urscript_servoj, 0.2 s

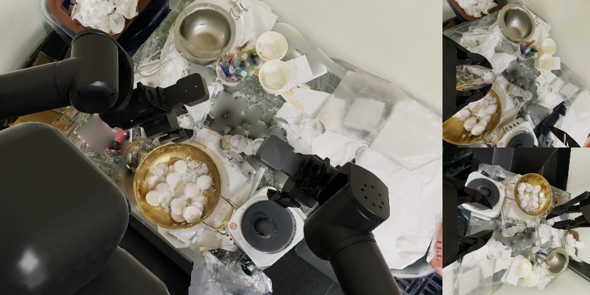R joints -52 -49 86 -101 -8 31 48, 364 -137 119, -6 35 -94, 99 17 0, 56. L joints -8 29 -35 -113 48 76 25, 334 95 89, 30 -21 -93, -57 -82 1, 38. Camera 133 -174 1351, 16 14 -98, 64 -77 0
servoj([-0.9031, -0.8536, 1.5007, -1.7633, -0.1366, 0.5373, 0.8384]) # right
rq_move(104) # right
servoj([-0.1325, 0.4999, -0.6040, -1.9745, 0.8333, 1.3210, 0.4277]) # left
rq_move(152) # left

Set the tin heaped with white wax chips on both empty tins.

servoj([-0.9038, -0.9010, 1.4974, -1.7875, -0.1397, 0.5088, 0.8456]) # right
rq_move(102) # right
servoj([-0.2137, 0.4393, -0.6656, -1.8878, 0.8749, 1.3177, 0.4904]) # left
rq_move(166) # left
